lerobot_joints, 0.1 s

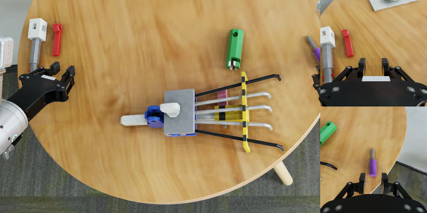R joints 66 48 -97 -73 79 16 -1, 574 -240 40, 60 30 -74, 46 -89 1, 25. L joints -49 43 83 -77 -74 7 24, 577 211 36, 76 -14 -63, -22 -97 -5, 25. Camera 309 -208 715, 28 31 -91, 10 -95 -29
{"right_j1.pos": 66.3, "right_j2.pos": 47.9, "right_j3.pos": -97.1, "right_j4.pos": -72.7, "right_j5.pos": 79.1, "right_j6.pos": 16.5, "right_j7.pos": -1.2, "right_grip.pos": 37, "left_j1.pos": -48.7, "left_j2.pos": 43.4, "left_j3.pos": 83.3, "left_j4.pos": -77.2, "left_j5.pos": -74.1, "left_j6.pos": 6.8, "left_j7.pos": 23.8, "left_grip.pos": 35}

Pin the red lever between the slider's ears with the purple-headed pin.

{"right_j1.pos": 66.2, "right_j2.pos": 48.0, "right_j3.pos": -97.1, "right_j4.pos": -72.8, "right_j5.pos": 79.1, "right_j6.pos": 16.2, "right_j7.pos": -0.9, "right_grip.pos": 38, "left_j1.pos": -46.3, "left_j2.pos": 40.1, "left_j3.pos": 81.1, "left_j4.pos": -74.9, "left_j5.pos": -75.8, "left_j6.pos": 2.6, "left_j7.pos": 31.5, "left_grip.pos": 36}
